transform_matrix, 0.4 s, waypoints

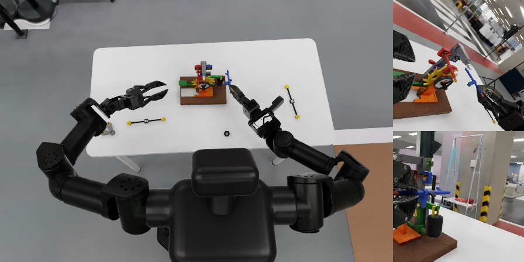R 523 -100 155, 82 55 -15, -5 -19 -98, 7. L 513 193 187, 46 -83 -31, -78 -21 -59, 17. Camera -24 57 1250, 30 0 -95, -2 -100 -1
right matrix: 0.567 -0.054 0.822 0.523 -0.814 -0.192 0.548 -0.100 0.128 -0.980 -0.153 0.155; gripper: 0.007
left matrix: -0.423 -0.782 0.458 0.513 -0.515 -0.208 -0.831 0.193 0.745 -0.588 -0.315 0.187; gripper: 0.017

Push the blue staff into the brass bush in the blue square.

right matrix: 0.519 -0.025 0.854 0.493 -0.854 0.021 0.520 -0.043 -0.031 -0.999 -0.010 0.172; gripper: 0.000
left gripper: 0.018
